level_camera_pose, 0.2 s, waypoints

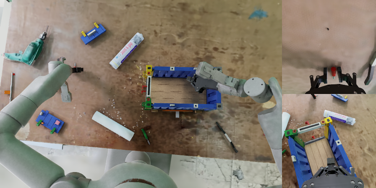R 189 860 160, -66 70 27, 34 -4 94, 0. L -340 1136 262, 1 96 27, -100 1 0, 23. Camera 1150, 0 99 12, 100 0 0
R547715290434570527534496594000 L415784315501596527400501500023

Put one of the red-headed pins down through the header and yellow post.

L415784315501596527400501500022
